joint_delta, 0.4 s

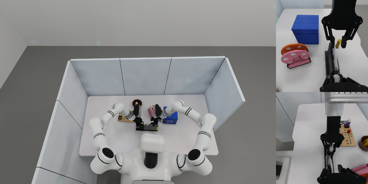R joints 60 83 -132 -71 -81 -62 129, 371 -37 155, 1 50 -87, 100 -3 0, 25. L joints -54 -94 126 53 82 64 -107, 379 42 97, -2 -54 -84, -100 3 0, 19. Camera -181 45 1381, 57 3 -82, 2 -100 -2

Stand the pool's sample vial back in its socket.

R500500500500500500500501 L492533492543494520464481
